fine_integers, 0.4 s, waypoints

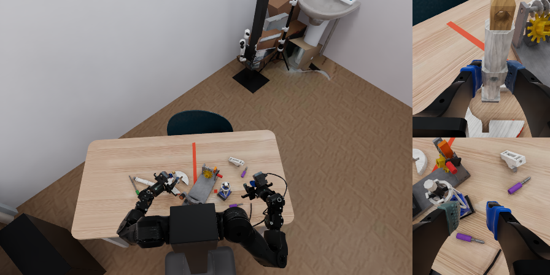R 222 -258 207, 66 40 -64, 36 -91 -20, 30. L 327 101 111, 65 -70 -30, -74 -68 0, 24. Camera -162 -38 1334, 50 -3 -86, -8 -100 -1
22217,-25826,20739,-25526,-3650,-11100,2958,32715,10071,11138,20269,-8862,14794,2403

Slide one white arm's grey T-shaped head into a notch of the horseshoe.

22178,-25882,20623,-25549,-3621,-11070,2962,32563,11501,9172,21082,-9107,14251,0
